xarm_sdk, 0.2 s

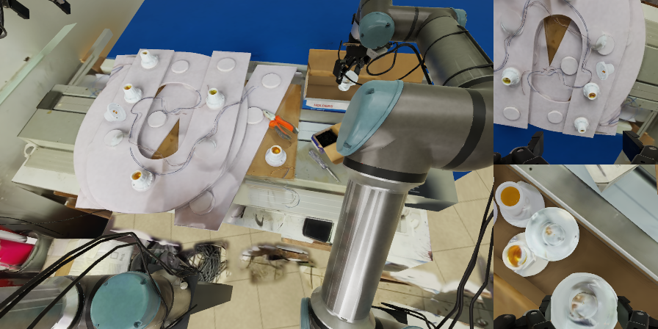R 805 -203 92, 0 0 -100, -60 80 0, 72. L 521 526 484, 41 9 -91, -22 98 0, 88. Camera 78 -7 752, 44 15 -89, 17 -98 -8
right.set_servo_cartesian([805.5, -203.0, 92.0, 179.9, -0.2, -143.1])
right.set_gripper_position(701)
left.set_servo_cartesian([521.1, 526.2, 483.9, -180.0, 24.8, -167.2])
left.set_gripper_position(850)

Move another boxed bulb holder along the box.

right.set_servo_cartesian([806.4, -202.9, 114.6, 180.1, 0.1, -143.1])
right.set_gripper_position(308)
